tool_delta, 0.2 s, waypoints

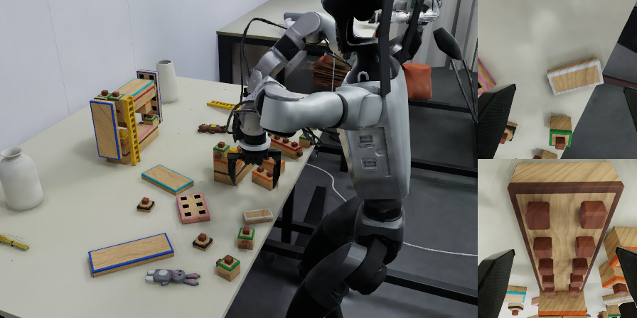R 26 587 1135, -15 94 -32, 90 0 -43, 74. L 36 557 880, 0 100 1, 99 0 -12, 81. Camera 638, 0 49 87, 100 0 0

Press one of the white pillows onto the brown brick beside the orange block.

R500500500500500500501 L481510519500499467499
